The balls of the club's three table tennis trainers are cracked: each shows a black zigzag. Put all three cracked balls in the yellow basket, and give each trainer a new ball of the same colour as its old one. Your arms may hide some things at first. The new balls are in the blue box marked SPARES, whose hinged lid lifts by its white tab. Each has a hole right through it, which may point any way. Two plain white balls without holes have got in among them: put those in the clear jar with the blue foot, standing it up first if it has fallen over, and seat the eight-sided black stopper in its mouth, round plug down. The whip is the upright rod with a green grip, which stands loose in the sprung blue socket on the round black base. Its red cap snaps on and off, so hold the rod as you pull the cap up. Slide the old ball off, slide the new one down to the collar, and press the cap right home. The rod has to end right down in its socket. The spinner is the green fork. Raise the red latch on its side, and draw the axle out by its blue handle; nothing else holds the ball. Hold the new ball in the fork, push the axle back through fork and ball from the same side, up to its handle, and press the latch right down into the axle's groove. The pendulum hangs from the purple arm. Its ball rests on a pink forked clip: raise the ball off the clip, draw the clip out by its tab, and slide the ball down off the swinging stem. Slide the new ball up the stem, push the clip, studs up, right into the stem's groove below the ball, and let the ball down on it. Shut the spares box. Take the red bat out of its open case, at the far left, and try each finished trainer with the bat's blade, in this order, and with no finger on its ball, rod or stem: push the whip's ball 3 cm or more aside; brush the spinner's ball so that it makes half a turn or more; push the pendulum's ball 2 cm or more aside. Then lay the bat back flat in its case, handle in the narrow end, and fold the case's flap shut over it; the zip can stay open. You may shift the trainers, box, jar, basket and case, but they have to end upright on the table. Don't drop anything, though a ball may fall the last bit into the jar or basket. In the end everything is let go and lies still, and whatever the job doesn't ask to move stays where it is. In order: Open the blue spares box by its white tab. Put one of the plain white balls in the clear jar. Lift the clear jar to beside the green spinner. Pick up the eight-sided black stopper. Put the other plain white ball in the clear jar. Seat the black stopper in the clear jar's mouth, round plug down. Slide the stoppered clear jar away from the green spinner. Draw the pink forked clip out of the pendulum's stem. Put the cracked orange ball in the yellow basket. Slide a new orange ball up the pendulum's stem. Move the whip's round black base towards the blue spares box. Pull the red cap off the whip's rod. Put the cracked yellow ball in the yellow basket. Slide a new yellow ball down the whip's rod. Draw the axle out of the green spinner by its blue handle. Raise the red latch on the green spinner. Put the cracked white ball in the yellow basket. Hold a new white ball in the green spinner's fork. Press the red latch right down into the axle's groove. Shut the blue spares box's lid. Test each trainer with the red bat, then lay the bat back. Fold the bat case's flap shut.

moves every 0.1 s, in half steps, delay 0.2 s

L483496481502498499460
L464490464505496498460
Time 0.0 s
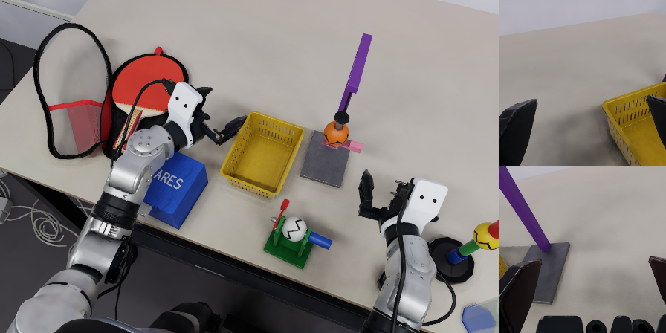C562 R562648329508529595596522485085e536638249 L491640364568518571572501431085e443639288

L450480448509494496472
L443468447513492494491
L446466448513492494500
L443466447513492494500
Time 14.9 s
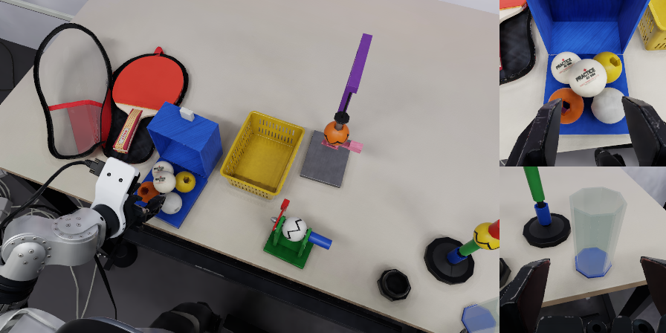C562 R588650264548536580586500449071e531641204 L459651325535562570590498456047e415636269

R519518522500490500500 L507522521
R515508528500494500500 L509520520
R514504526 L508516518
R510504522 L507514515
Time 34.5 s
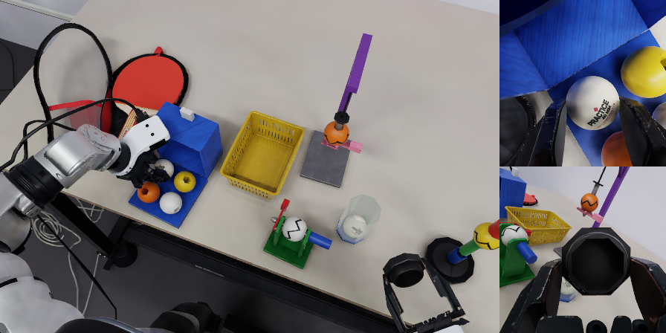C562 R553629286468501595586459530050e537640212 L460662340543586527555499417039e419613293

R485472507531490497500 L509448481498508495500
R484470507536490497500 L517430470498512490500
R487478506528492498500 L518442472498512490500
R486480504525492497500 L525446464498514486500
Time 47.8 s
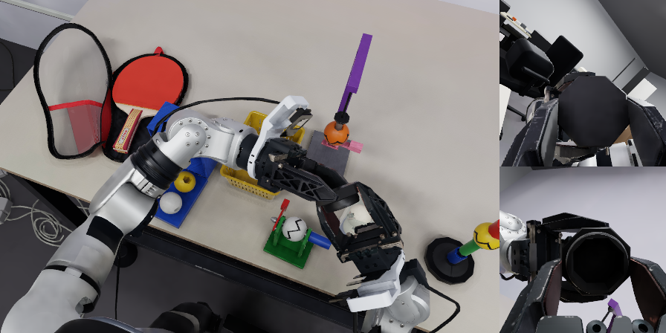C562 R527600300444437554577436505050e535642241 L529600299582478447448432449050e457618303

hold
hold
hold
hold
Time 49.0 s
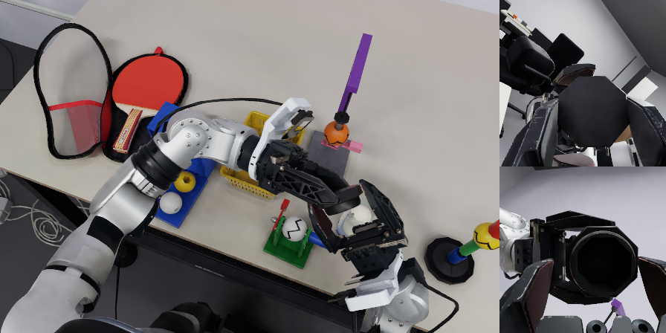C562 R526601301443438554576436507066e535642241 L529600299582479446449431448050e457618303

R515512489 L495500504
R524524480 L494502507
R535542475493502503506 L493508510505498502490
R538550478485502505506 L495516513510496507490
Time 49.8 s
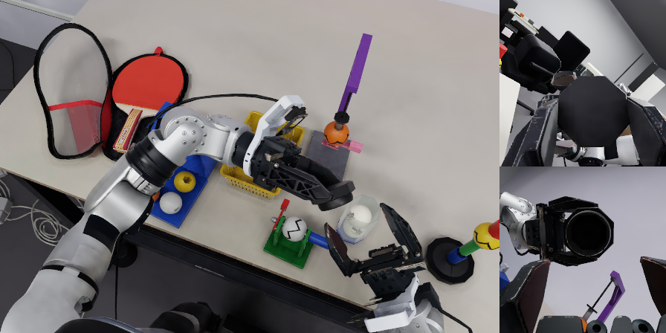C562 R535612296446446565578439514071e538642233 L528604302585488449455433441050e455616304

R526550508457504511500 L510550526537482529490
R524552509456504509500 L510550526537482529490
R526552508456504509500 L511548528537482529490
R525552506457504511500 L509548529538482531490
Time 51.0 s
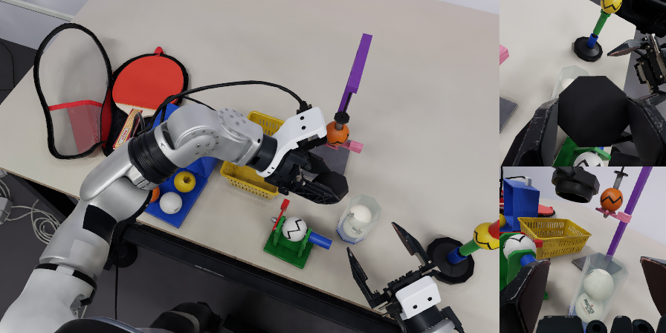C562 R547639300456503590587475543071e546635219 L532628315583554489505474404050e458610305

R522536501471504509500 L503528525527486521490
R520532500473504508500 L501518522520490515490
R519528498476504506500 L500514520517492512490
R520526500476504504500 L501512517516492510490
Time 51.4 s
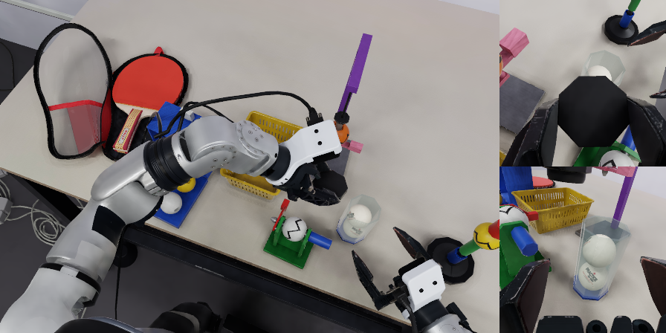C562 R550646300457519588588487545071e548633221 L533634319576565504514490401050e461610304

R519524498480504505500 L499510518515492509490
R514516498486504504500 L500506515511494506490
R514514498488504503500 L499502512508496503490
R515510500488504503500 L500498509
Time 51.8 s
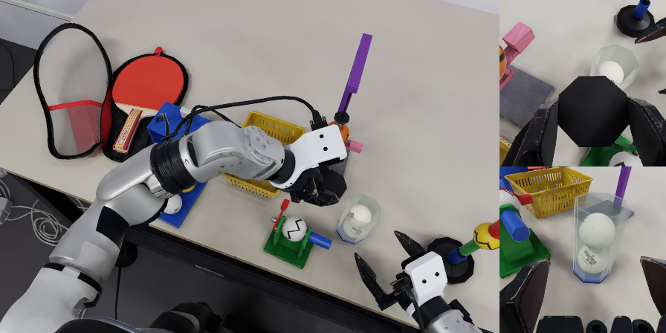C562 R552650301458529586589494545071e550631222 L533636320573568510517496402050e462610304

R515512500488504503500 L500496509
R514514498486504504500 L499498507
R513510499490504502500 L499498507
R511504499 L501496506
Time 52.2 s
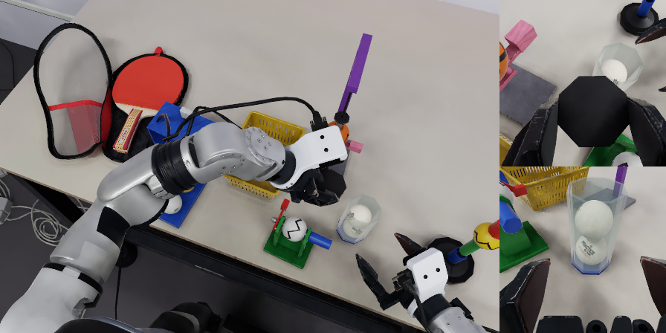C562 R553652301459534584590498545071e550631223 L533636320573568511517497402050e462610304

R510498498 L502498504
R510496498
R508496499
R508496499
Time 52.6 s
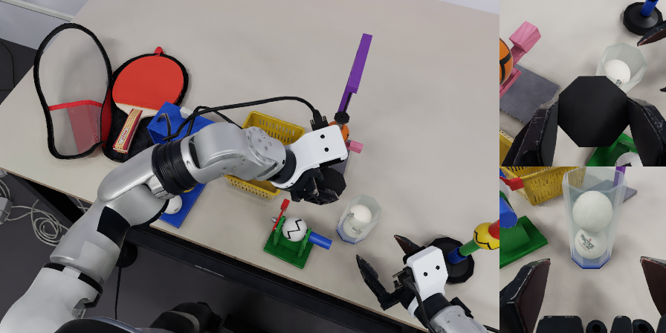C562 R554653301459536584590500544071e551630223 L533636321572568512518499402050e463610304

R508496499
R506496499
hold
hold
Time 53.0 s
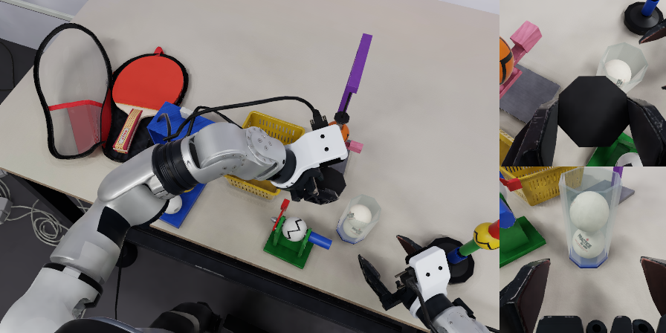C562 R554653301460536584590500543071e551630223 L533636321572568512518499402050e463610304

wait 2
L515502493
L529506487
L545508482
L553508480
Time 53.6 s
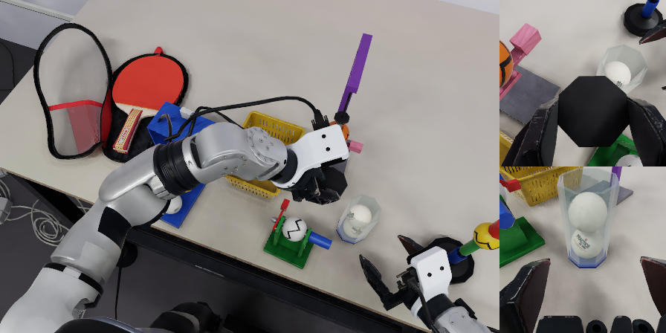C562 R555653301460536584590500543071e551630223 L536636320573568512517498401050e465610303

L554508480
L545508484
L528508494
L518508496
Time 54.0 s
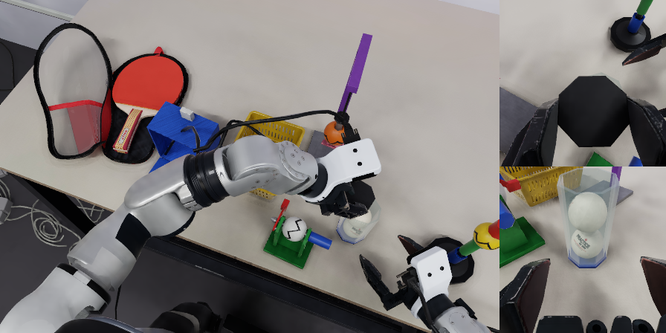C562 R555653301460536584590500543071e551630223 L546636315573567511517498401050e473609300

L514506498
L509510496
L503514501
L499520503
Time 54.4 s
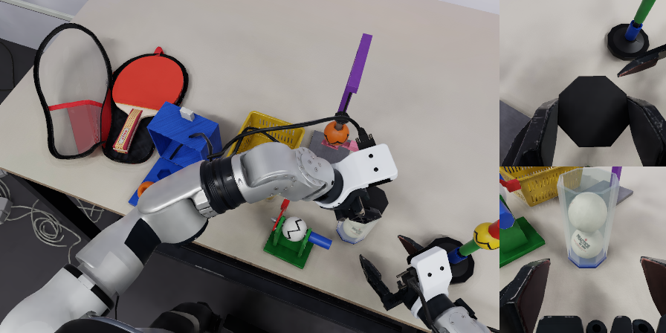C562 R555653301460536584590500543071e551630223 L549637314573567512518498402050e476608298

L496524502
L497524499
L497522499
L499522498
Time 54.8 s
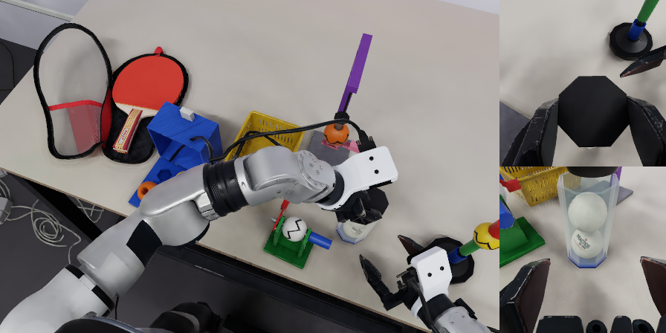C562 R555653301460536584590500543071e551630223 L549639315573567513519498402050e476609297

L497522499
L498518496
L496520495
L494520496497502503517
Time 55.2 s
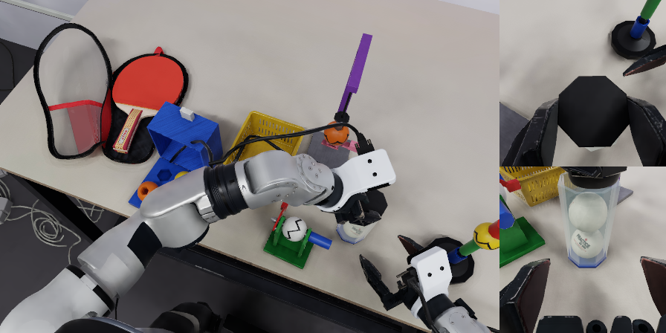C562 R555653301460536584590500543071e551630223 L550640315574566514519499402050e476611297

L493518494498502505517
L493520494498502505515
L495512498
L497510497
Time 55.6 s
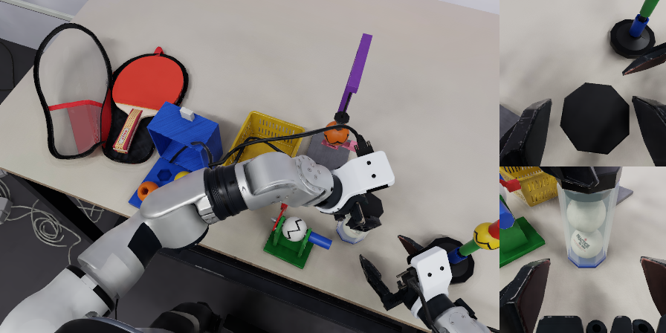C562 R555653301460536584590500543071e551630223 L550642314574567513518498402065e476611297

L497506499
hold
hold
hold
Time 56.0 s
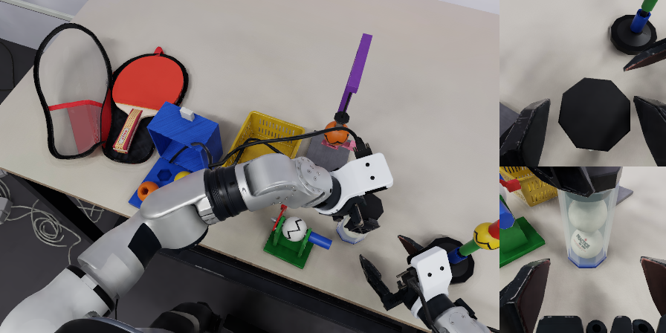C562 R555653301460536584590500543071e551630223 L549643314573568512518499402065e476612297

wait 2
L487480500
L471460500
R497502503 L459442506499498492494
R496502506 L456434509498498486494
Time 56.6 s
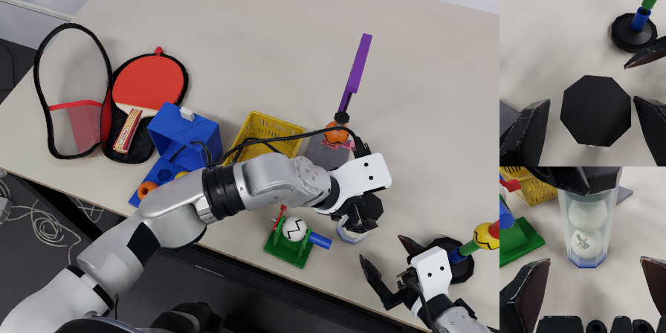C562 R555653301460536584590500543071e551630223 L547641315572568513518500402065e474611299

R494504507 L461438511497498484490
R487508515 L463444519498498481493
R481512522 L459448532498498477500
R478512525499502498500 L458452539500496476500
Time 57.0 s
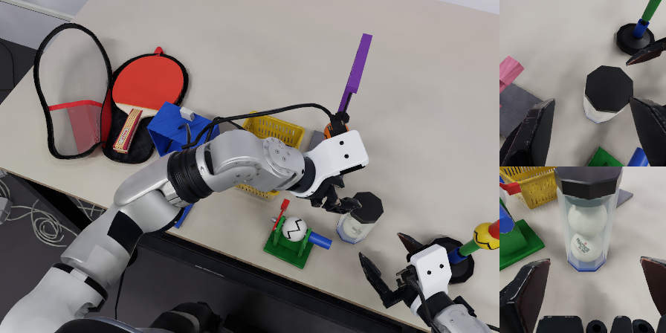C562 R554652302460535584590500543071e551630224 L539631318577562515520498402055e465611302

R478512528 L465462544503496472500
R478510530 L471472548505494473500
R480510529 L473478552509492476500
R486512517 L483480536508494483500
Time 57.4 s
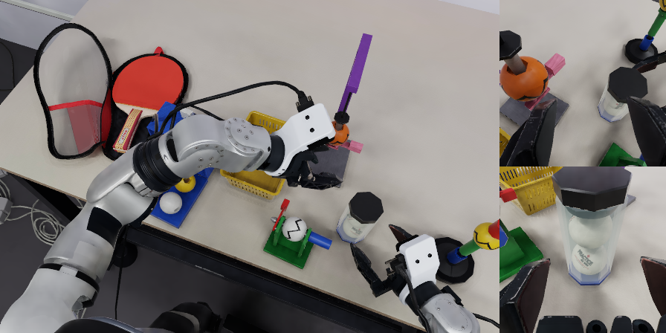C562 R551653307460534585591500542071e550631227 L531627327583552519524496403054e457612304

R490512516 L490486531507494486500
R490508518 L492492530505494487500
R489506518 L491496533505494487500
R491508515 L492496530504494489500
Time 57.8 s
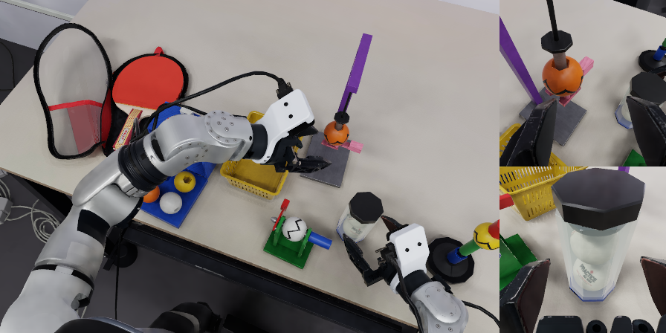C562 R549653311460534585591500542071e549632230 L529626332587544523527498404054e452615304

R492508512 L492496526505494491500
R493508510 L495498518504496494500
R492508510 L497498512
R491506513 L499496507
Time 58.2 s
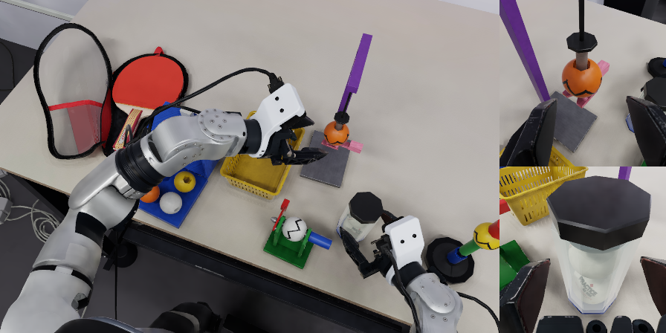C562 R548653313460535585591500542071e549632233 L528626336588539526529499404054e451616304

R490506516 L498496505
R491506513 L497496503
R493508508497500499494 L498496505
R495506502497500499494 L499496503
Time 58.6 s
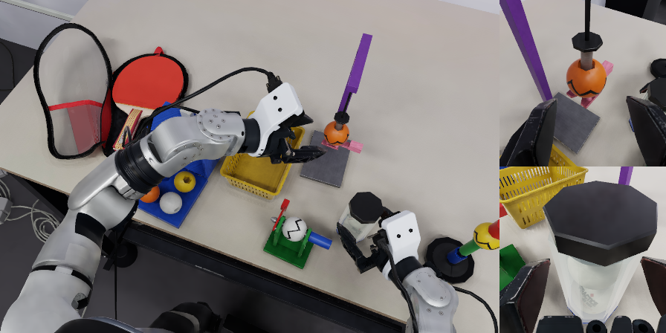C562 R547653315460535585591500542071e548633234 L528626337588539527529500404054e451616304

R496506502499498498488 L499498503
R495504502499498498488 L501496502
R495502502499498498488
R496502500500498500488
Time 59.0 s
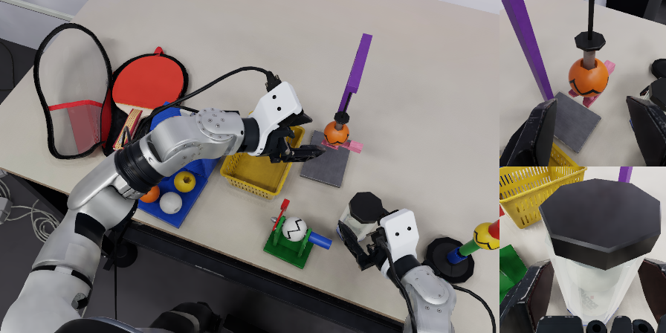C562 R547654315461535585591501542057e548633235 L527626337588539527530499404054e451616304

R496500500500498500488
R498500501502500499488
R500500500500500500494
R498500501500500500494
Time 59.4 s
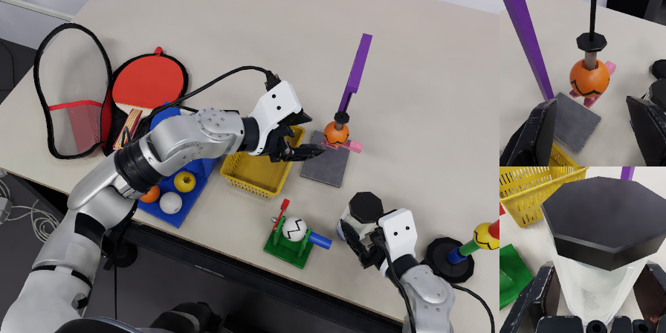C562 R546654315460536585591500542050e548633235 L527626337588539527530499405054e451616304

R500500500500500500494
R500500500500500500504
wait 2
R503492503500504500500
R508482503500506500500
R526480510500518500500
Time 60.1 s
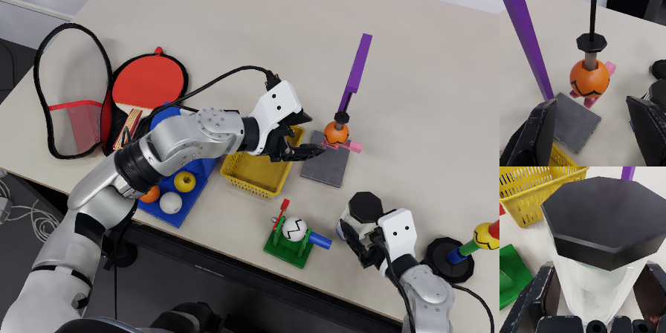C562 R546654315461536585591500542050e548633235 L527625337588539527530499405054e451616304

R543478518503530501500
R556480527504542500500
R562482529504546500500
R562484531503546501500
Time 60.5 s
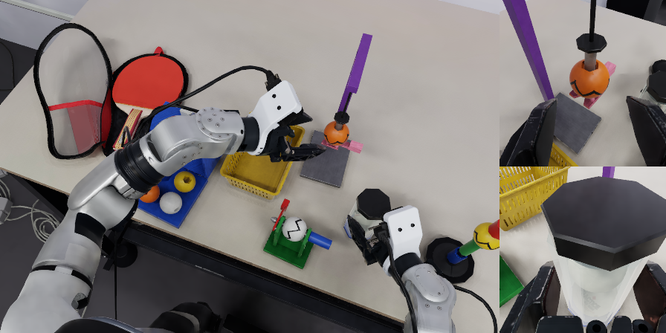C562 R552653317474538589596499528050e548632235 L527625337588539527530499405054e451616304

R566486529503548503500
R568488528503548503500
R565492523503546501500
R547492516502532499500
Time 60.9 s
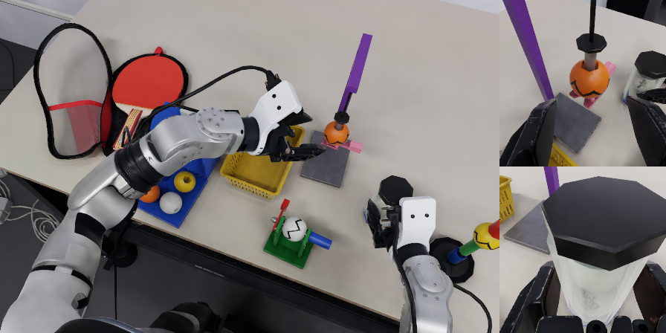C562 R562652322500537593600499501050e547633238 L527625337588539527530499405054e451616304

R539494513502526499500
R536494512502524499500
R533494516502524499500
R527494512501518497500
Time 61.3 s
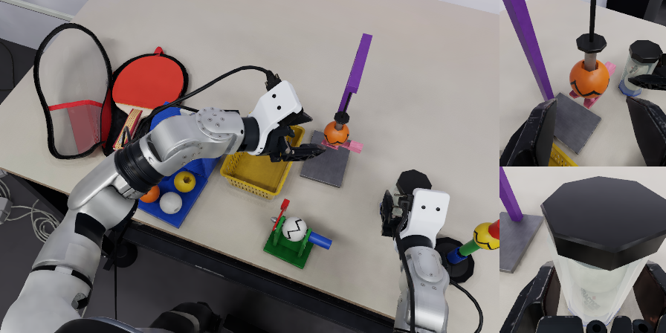C562 R569652324516537591598500483050e545633242 L527625337588539527530499405054e451616304

R521498508501512497500
R515502504503508497500
R511504506503506497500
R508502507505504498500
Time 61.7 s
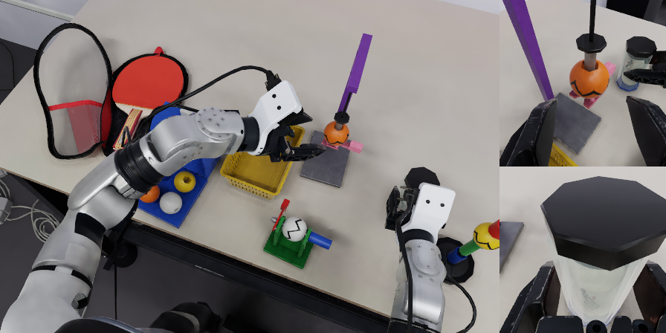C562 R572654325524538589597500474050e544633245 L527625337588539527530499405054e451616304

R507506506
R503504503
R503504501
hold
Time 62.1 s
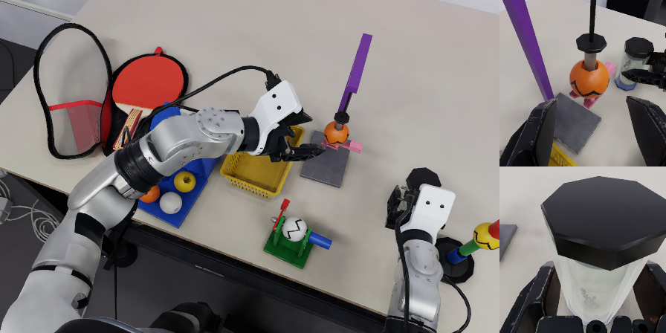C562 R573654326526535590596500472050e543634245 L527625337588539527530499405054e451616304

hold
hold
hold
hold
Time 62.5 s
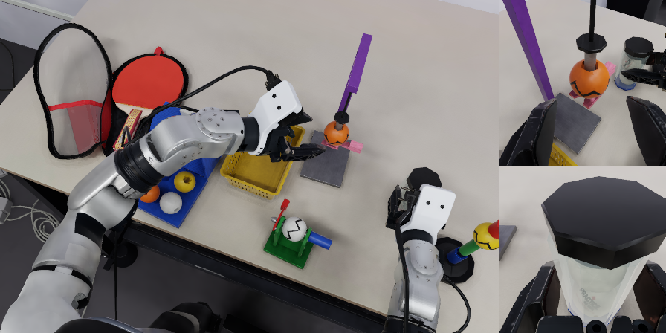C562 R573654326526535590596500472050e543634245 L527625337588539527530499405054e451616304

R500502500497500499521
R500502500497500499521
R498500501500500500514
R499496503
R499494503
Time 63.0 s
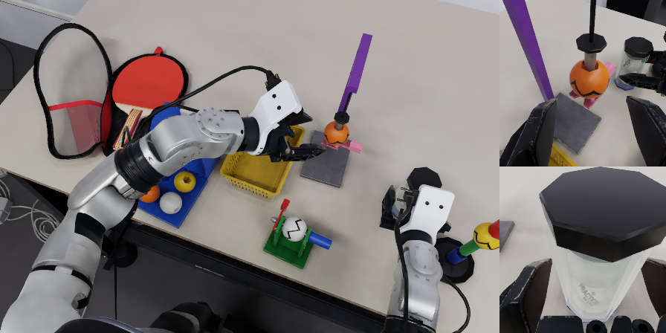C562 R573655326526537589596499472070e543634245 L527625337588539527530499405054e451616304

R498496501
hold
R493492484
R489490466
R483482448501498497500
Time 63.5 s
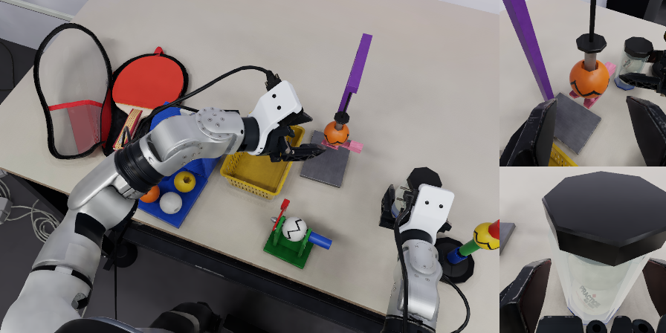C562 R573655325526536589596499472070e544634243 L527625337588539527530499405054e451616304

R478474442503498497500
R475470454504494485494
R473468469505490478494
R475470485507486466488
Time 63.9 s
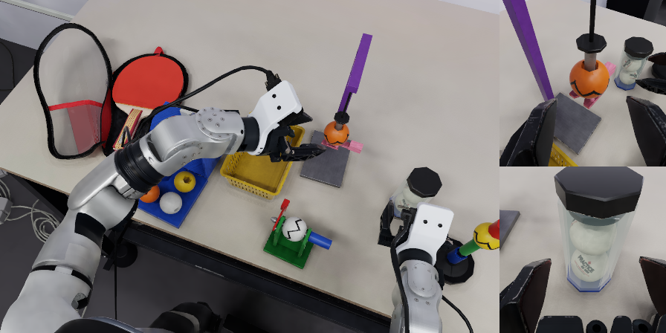C562 R571653317527536589596495473069e544636236 L527625337588539527530499405054e451616304

R476476491506486460488
R478476495506486455488
R477478493506486455488
R479478492506486455488
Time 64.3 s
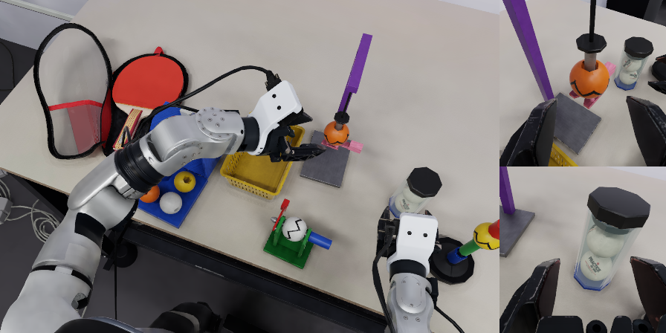C562 R565647315525526593595476481052e545637229 L527625337588539527530499405054e451616304

R479478492504486456488
R479478492504486456488
R479480492504486456492
R480482494506484455500
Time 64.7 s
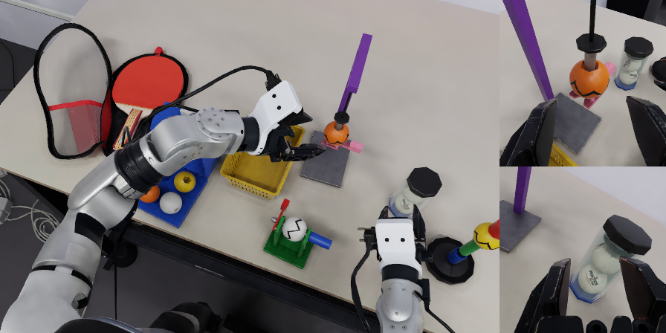C562 R561643314522517596587452489034e546635227 L527625337588539527530499405054e451616304

R480480496506486455500
R484480503504486456500
R489482509502486457500
R490476516504484456500
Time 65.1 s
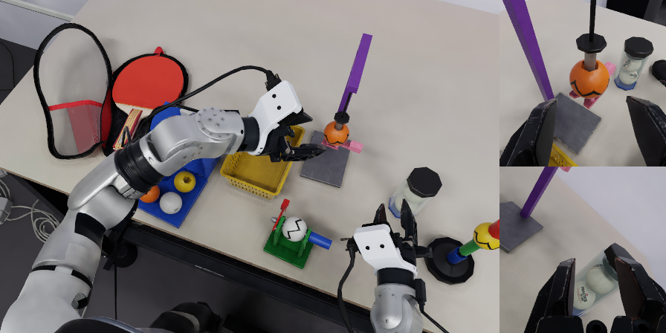C562 R557639314515508598573432495031e548633226 L527625337588539527530499405054e451616304

R494480516502486455500
R494482516502486455500
R497482517500486456500
R495486518501486458500
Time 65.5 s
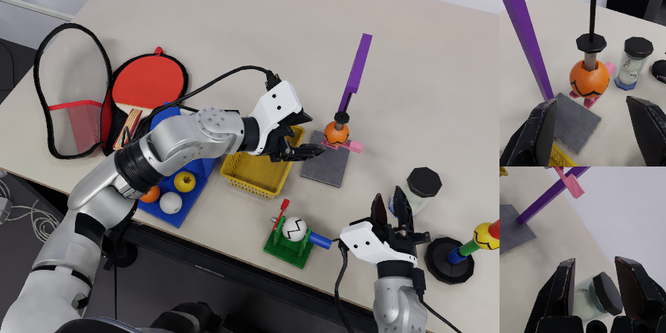C562 R554634318506502600553415498031e550631228 L527625337588539527530499405054e451616304

R494488520501486458500
R488500521501484458500
R486506522501484458500
R493512514500490471500
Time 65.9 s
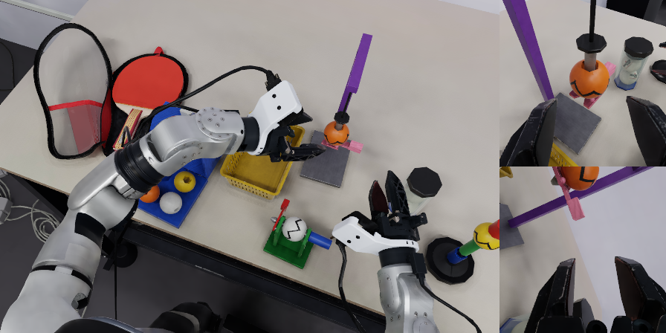C562 R551630322495499600531405501031e552628232 L527625337588539527530499405054e451616304

R493512514501492478500
R495510513501494482500
R495506513502494481500
R496508511501494484500
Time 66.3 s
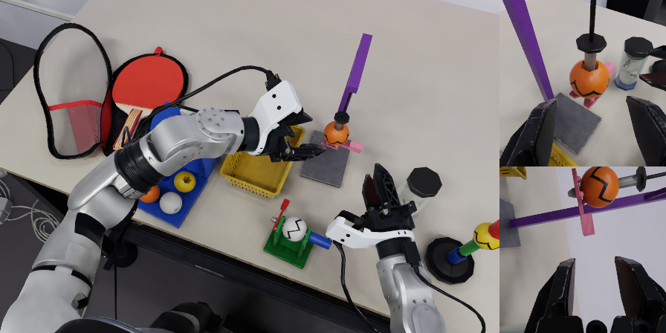C562 R547631325486500599514401502031e552627235 L527625337588539527530499405054e451616304

R501506506501498488500
R501504508499498489500
R501502508501498488500
R499502512502496486500
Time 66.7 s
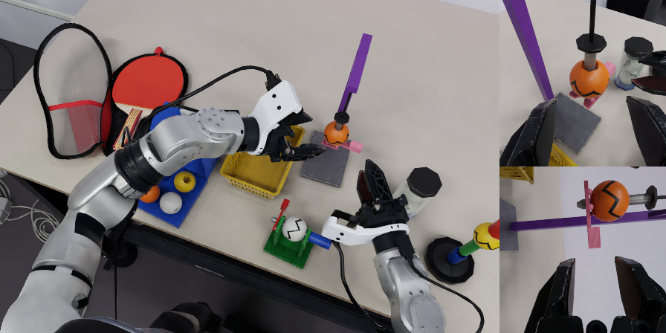C562 R546632326482501598505400502031e552626238 L527625337588539527530499405054e451616304

R501504508502498490500
R504504505
R510502502
R510498502
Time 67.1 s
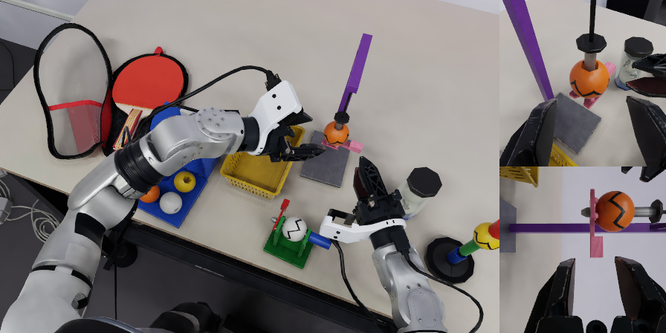C562 R544633328479502598499400501031e552626240 L527625337588539527530499405054e451616304

R512498501
R509496500
R509496500
R507496501
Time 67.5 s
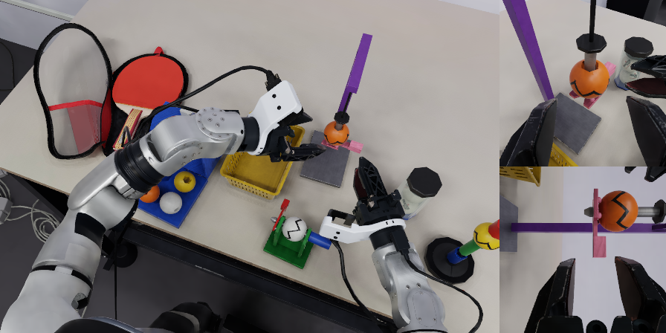C562 R544633328479502598498400502031e552626240 L527625337588539527530499405054e451616304

R504500500
hold
hold
hold
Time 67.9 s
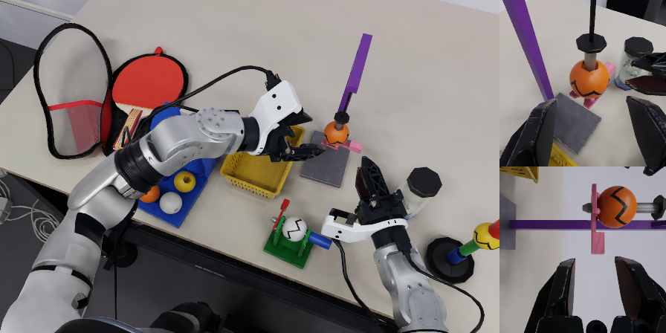C562 R545633328480501598499400501031e552626240 L527625337588539527530499405054e451616304

hold
R496498511 L512504503
R493496523 L526506508
R496496520 L522508510
R498502519500500500500 L518512511
R495504518 L518512511
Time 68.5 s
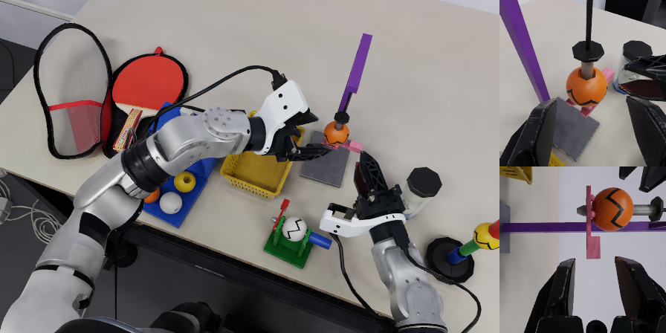C562 R544631331480500598500400500031e551626242 L531626338589538527529499404054e454616304

R494500520 L522512510
R495500518 L516510510
R495500513 L510508508
R495502513 L511508506
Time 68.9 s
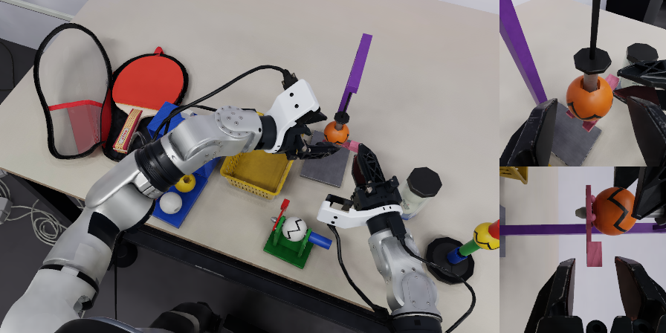C562 R544632334481500598500400500031e550626246 L534627339588538527530498405054e457615304

R495502513 L513508505
R494502516 L515510504
R496500511 L511508504
R496500506499498498469 L506506504501500502480
